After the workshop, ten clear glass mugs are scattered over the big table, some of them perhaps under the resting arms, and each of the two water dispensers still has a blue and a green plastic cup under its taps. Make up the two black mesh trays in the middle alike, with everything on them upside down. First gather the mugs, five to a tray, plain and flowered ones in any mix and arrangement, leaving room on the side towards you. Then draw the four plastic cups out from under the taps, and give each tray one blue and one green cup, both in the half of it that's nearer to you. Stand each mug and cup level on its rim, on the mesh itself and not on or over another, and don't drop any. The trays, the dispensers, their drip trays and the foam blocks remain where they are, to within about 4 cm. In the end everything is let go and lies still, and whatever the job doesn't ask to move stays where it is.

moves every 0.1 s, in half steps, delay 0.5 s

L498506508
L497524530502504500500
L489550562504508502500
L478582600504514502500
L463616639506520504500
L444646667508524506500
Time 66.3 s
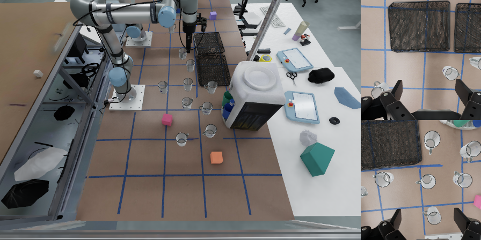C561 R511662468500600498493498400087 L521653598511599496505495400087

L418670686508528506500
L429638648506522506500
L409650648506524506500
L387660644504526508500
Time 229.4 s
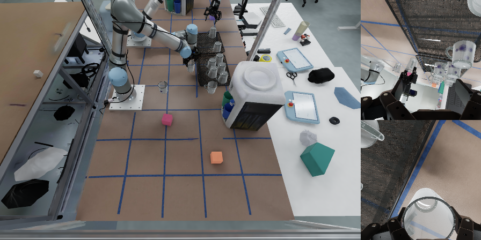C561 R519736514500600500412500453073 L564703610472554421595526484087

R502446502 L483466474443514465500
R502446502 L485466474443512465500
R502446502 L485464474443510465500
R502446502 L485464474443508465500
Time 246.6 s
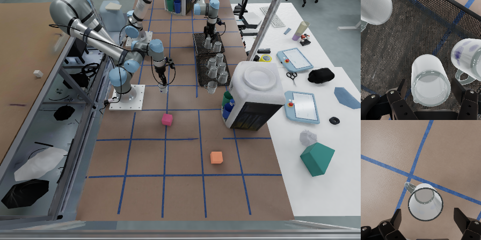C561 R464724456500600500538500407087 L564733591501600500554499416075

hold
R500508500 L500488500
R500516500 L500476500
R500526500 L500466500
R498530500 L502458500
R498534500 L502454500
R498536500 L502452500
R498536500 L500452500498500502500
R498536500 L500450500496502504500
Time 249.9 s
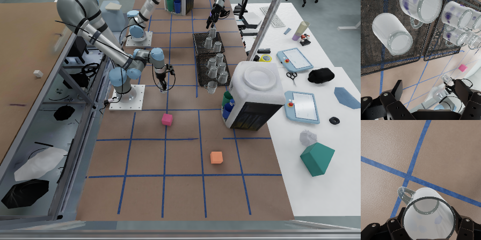C561 R463737456499600500538500407073 L560703588462565434531441425087

R500448500 L494464498432506507500
R502448500 L494464498432504507500
R502448500 L494464498432504507500
R502460500 L496472500448502505500
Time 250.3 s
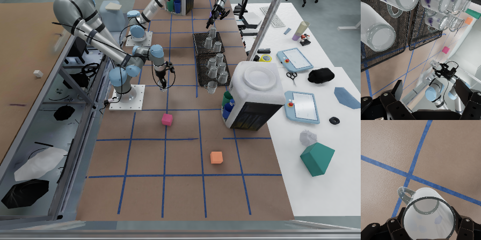C561 R463732456499600500538500407073 L559698587455543422530424442087

R502472500 L498482500464500505500
R500484500 L500492502480500502500
R500490498 L500498502490498502500
R500494498
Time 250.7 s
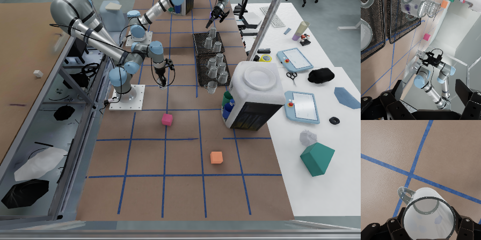C561 R463726456499600500538500407073 L558693586451518415530412464087

R500498498 L500504502
L500504502
L500504502
hold
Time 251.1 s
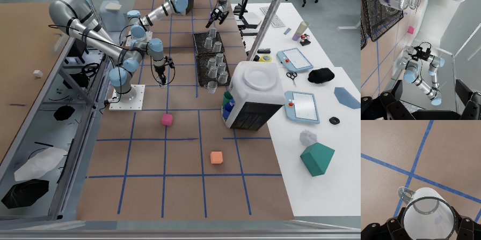C561 R463722456499600500538500407073 L557690586450502413532407480087

hold
hold
hold
hold
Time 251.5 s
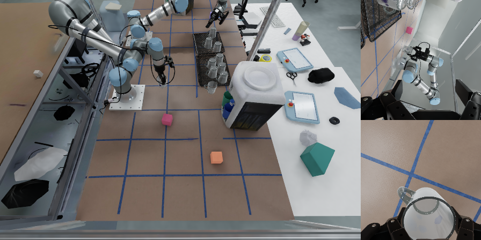C561 R463721456500600500538500407073 L557690586451500413532407482087

hold
R506498502
R522494506502500494490
R546486509502500490490
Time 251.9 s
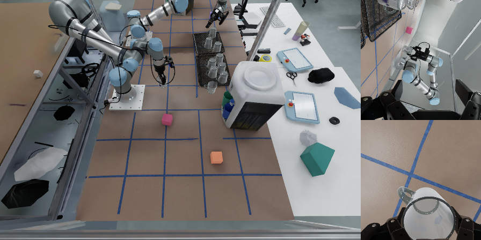C561 R463721456500600500538500407073 L557690587451500413533407482087

R578474516504502482490
R611462524505502474490
R645452533509502468490
R675442544511502460490
R701432558515502456490
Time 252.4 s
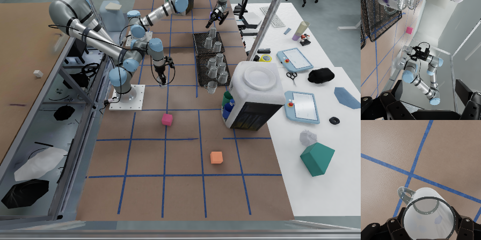C561 R464722456500600500538500407073 L557690587451500413533407481087

R724424573519502450490
R740416591523500445490
R688432576519498458490
R694428592523496455490
